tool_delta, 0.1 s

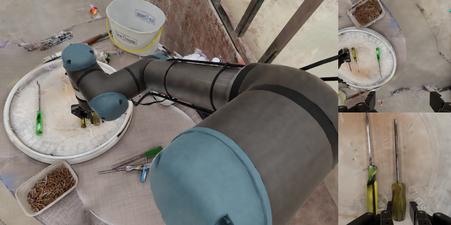R -159 726 375, 0 100 -1, 98 0 22, 31. L -422 348 197, -12 88 46, -97 0 -25, 87. Camera 759, 11 86 50, 99 -13 0

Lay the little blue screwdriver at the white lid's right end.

R500500471500500500501 L500500500500500500501
